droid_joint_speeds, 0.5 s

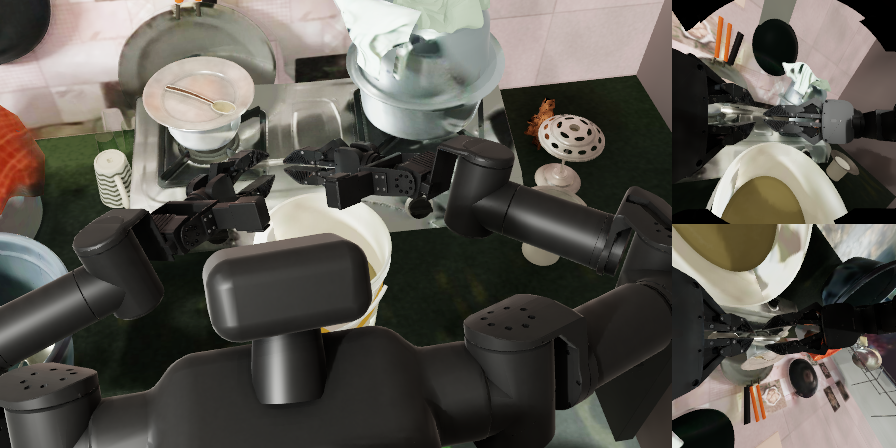R joints -61 -63 70 -115 -7 9 19, 554 -59 289, 58 70 -41, 56 2 83, 10. L joints -53 47 -67 -127 -3 40 -11, 546 -8 289, 73 -61 -31, -49 -15 -86, 34. Camera -350 14 1227, 63 -10 -77, -16 -99 0

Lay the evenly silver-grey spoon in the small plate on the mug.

[0.13, -0.41, -0.13, -0.35, -0.58, 0.40, -0.25, 1.00, 0.18, 0.56, 0.24, -0.58, 0.24, 0.03, 0.08, 0.63]
